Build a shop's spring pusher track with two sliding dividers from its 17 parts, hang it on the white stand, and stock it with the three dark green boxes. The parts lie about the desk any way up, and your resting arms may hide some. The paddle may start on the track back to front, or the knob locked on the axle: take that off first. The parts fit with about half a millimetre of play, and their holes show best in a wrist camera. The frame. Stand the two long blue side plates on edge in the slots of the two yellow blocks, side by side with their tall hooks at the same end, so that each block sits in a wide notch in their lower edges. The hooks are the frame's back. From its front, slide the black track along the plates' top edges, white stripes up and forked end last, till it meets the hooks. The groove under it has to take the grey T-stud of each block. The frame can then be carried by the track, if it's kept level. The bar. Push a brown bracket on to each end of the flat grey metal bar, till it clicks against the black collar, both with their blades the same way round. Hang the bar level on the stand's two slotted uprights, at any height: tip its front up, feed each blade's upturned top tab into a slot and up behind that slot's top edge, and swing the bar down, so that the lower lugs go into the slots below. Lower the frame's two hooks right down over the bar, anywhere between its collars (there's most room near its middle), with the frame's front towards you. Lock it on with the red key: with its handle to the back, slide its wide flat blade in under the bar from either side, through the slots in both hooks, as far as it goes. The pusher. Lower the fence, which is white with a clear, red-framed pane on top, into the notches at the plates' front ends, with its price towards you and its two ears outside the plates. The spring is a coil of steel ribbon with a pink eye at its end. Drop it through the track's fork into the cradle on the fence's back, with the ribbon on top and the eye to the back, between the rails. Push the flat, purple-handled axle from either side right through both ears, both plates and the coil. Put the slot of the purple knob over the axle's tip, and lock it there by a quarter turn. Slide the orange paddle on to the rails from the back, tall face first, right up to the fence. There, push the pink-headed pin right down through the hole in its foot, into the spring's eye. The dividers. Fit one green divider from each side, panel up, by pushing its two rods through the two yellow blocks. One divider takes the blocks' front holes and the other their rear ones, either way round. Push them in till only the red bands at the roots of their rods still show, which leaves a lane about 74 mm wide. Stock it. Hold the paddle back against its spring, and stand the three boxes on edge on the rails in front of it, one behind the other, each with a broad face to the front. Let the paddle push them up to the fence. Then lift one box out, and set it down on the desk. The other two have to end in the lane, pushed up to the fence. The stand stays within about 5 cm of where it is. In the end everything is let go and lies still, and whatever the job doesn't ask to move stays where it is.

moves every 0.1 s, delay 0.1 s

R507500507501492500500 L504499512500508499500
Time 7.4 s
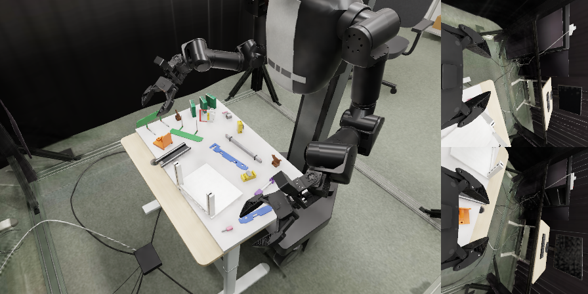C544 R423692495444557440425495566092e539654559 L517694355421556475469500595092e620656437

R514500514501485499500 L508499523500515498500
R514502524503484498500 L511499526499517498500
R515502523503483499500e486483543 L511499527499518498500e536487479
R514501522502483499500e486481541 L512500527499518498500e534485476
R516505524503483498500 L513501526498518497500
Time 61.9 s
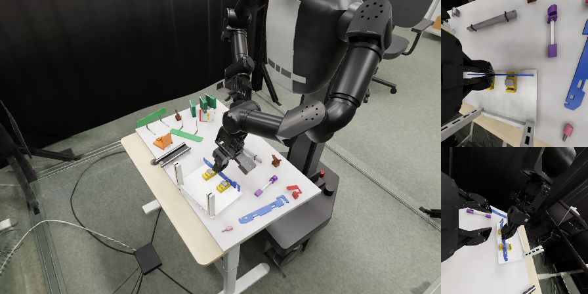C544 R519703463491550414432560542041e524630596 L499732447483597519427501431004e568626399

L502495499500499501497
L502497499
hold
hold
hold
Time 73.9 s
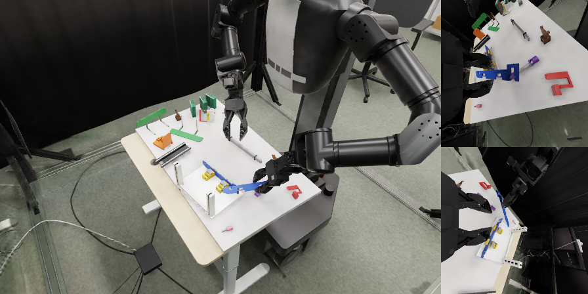C544 R516700461496555417404520517041e513626594 L534723423457586527512535407028e628621385

R496494496502488514500 L475483510512511499490
R496494496502488514500 L475484510512511498490
R496494496502488514500 L477485511511511497490
R496494496501488514500 L476484512511510497490
R496494496501488514500 L477484512512510496490
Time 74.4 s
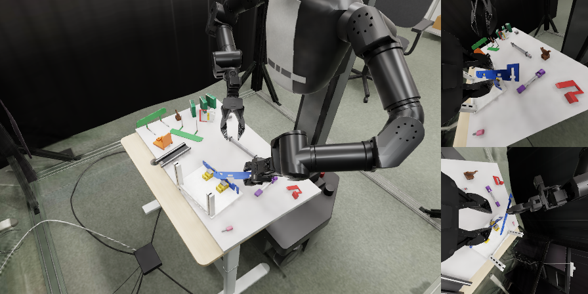C544 R514697460500558418401491493041e507624591 L523714431472578556494557418028e608625385

R496495497502487514500 L477485512512510494490
R496494496501487514483 L477485512512509494490
R496495496501488513483 L477484513512509494490
R497496497501488513481 L487492506506505496490
R496495497501487514489 L494499501
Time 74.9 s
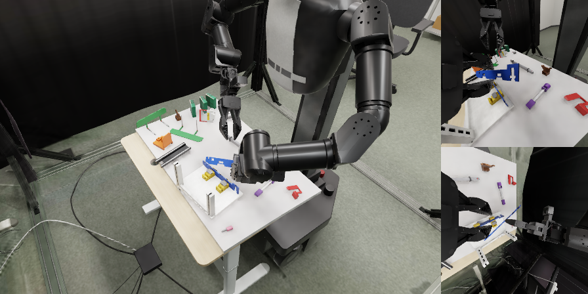C544 R512695458504560420410467471024e502622589 L513706437488566574488573433028e588625387

R496495497501487513494 L501502499
R495495497501487513500
R495495497500487513500
R496495497500487513500e496498498
R495496498501487513500e496499497
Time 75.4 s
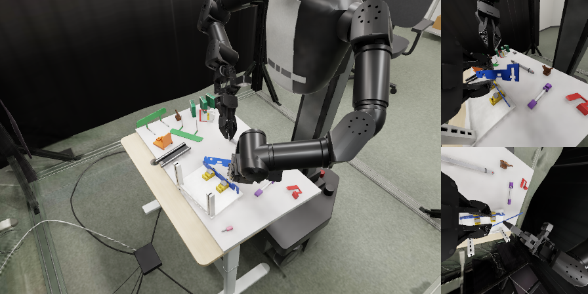C544 R510693457508563422428450452018e498621588 L513707437489566574489573433028e586624387

R494495496500487513500
R494497494500487513500
R495500495500487513500
R498506487500491509500
R500512482500495505500
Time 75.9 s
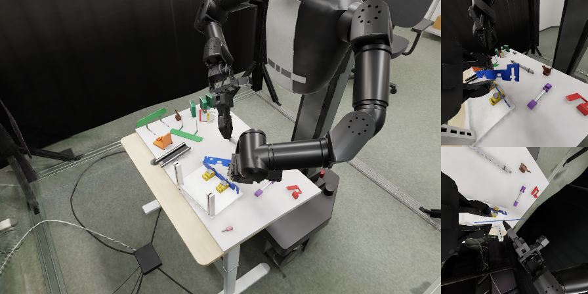C544 R508692455511565425454436438018e496621585 L513707437489566574489573433028e585624387

R502512482500497503500
R501511487
R502509490
R501508492
R500506493
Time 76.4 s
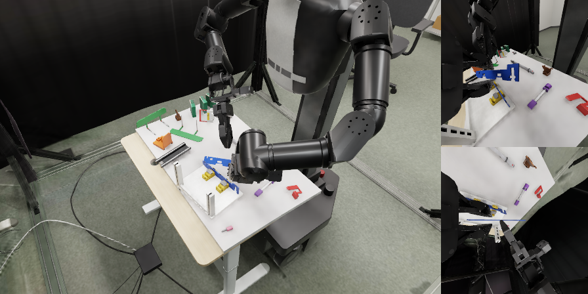C544 R509698447511566425459435436018e496627578 L513707437489566574489573433028e585624387

R500505494
R500505494
R501505494
R500505494
R500503496
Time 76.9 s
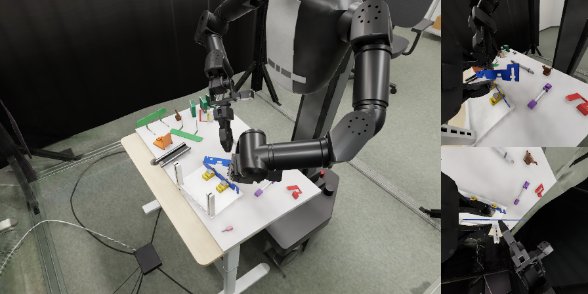C544 R509700445511566425459435436018e496630576 L513707437489566574489573433028e585624387

R500501499 Le499496497
Le499496497
L501501498
hold
hold
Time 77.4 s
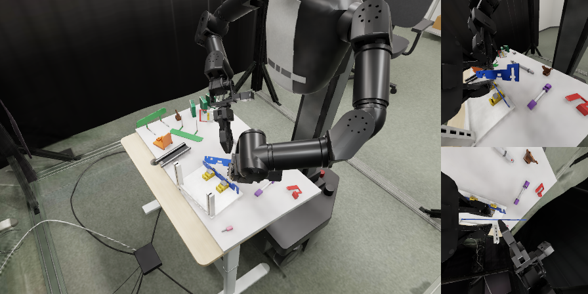C544 R509700444511566426459435436018e497630575 L513707437489566574489573433028e585623387

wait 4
R502507493
R504513487499499500500
R504514487
R502512489
R502509489
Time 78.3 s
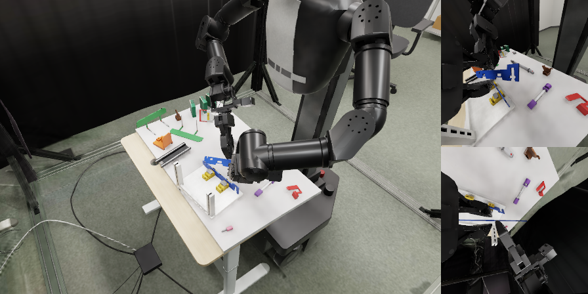C544 R510705440511565425460434436018e497634570 L513707437489566574489573433028e585623387

R502508490
R501505494500500500482
R501502498500500500482
R500501500500500500489
hold
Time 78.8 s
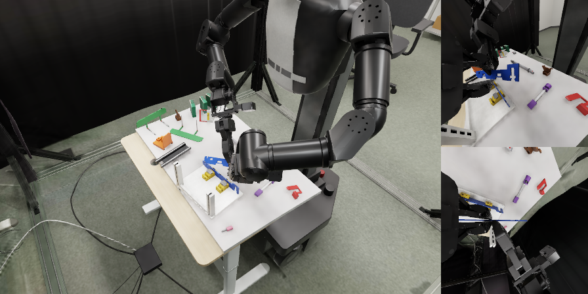C544 R511707437512565425460434436004e498636567 L513707437489566574489573433028e585623387

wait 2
L500500500500500500514
L500500500500500500514
L500500500500500500512
L500500500500500500506
hold
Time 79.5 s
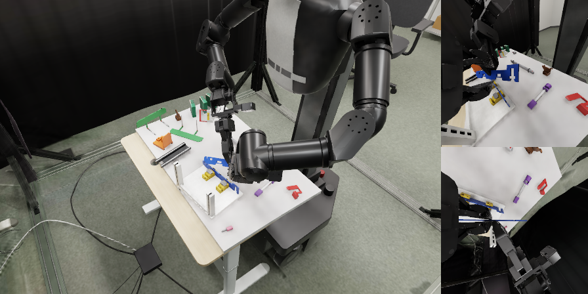C544 R511708437511565425460434436004e498636567 L513707437489566574489573433041e585623386

hold
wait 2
L501496496
L501493493
L500492491
L499493493
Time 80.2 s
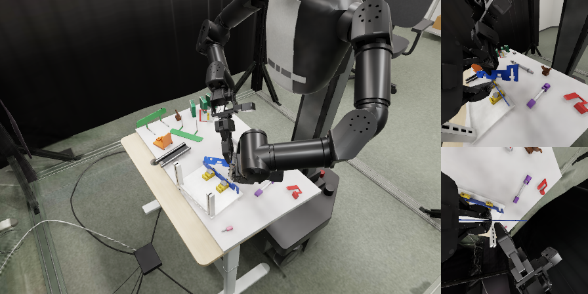C544 R511708437511565425460434436004e498636567 L514705435489566574489573433041e586622386

L500494493
L501494493
L501495493
L500495494
L500497496
